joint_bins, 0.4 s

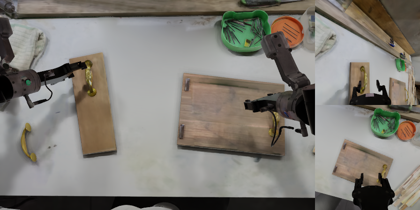R joints 100 49 -112 -114 130 43 -41, 405 -116 151, 28 20 -94, 56 -83 -1, 51. L joints -66 104 103 -114 -137 14 5, 351 379 97, 61 -31 -73, 41 -67 62, 53. Camera 141 43 866, 24 11 -97, 32 -95 -3

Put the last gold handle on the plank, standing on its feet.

128 128 128 128 128 128 128 185 129 132 129 126 131 129 128 91
